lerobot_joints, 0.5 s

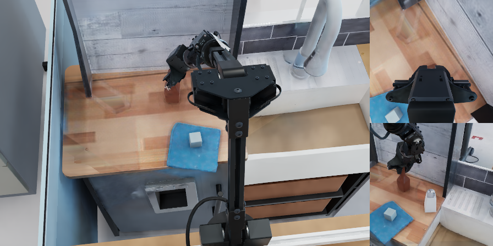R joints 2 22 19 44 45 -90, 367 83 83, 23 43 -87, 87 -49 -1, 16. Camera -190 93 849, 50 -3 -87, -6 -100 0
{"j1.pos": 2.1, "j2.pos": 21.9, "j3.pos": 19.2, "j4.pos": 43.9, "j5.pos": 45.2, "j6.pos": -89.9, "grip.pos": 28}

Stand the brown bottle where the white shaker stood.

{"j1.pos": 3.1, "j2.pos": 16.9, "j3.pos": 18.5, "j4.pos": 40.2, "j5.pos": 48.5, "j6.pos": -84.1, "grip.pos": 5}
